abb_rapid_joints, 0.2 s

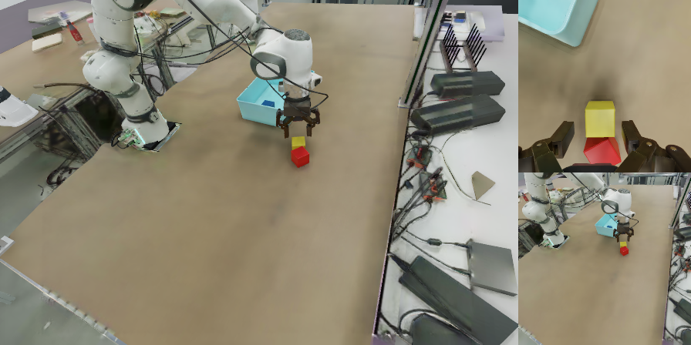R joints 11 31 -1 -105 1 136 -102, 637 117 73, 0 0 -100, 92 38 0, 64. Camera 886 -596 734, -35 56 -75, 90 41 -11
MoveAbsJ [11.5,30.6,-1.3,-105.3,0.7,136.3,-101.8], vmax, fine, tool0;
g_MoveTo 64.0;

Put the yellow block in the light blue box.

MoveAbsJ [10.6,33.2,-1.3,-103.8,0.8,137.3,-102.6], vmax, fine, tool0;
g_MoveTo 63.9;
